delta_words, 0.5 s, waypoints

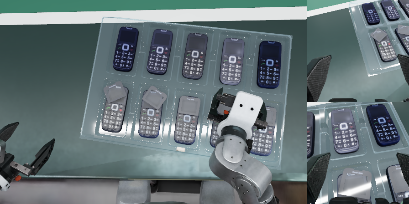R 137 626 101, 29 57 77, 94 -2 -33, 82. L -287 523 17, 34 59 74, 92 -4 -39, 82. Camera 703, -9 99 15, 100 9 0

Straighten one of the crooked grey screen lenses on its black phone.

R left 20 down 1 near 22 tipnear 4 cw 5 tipleft 3
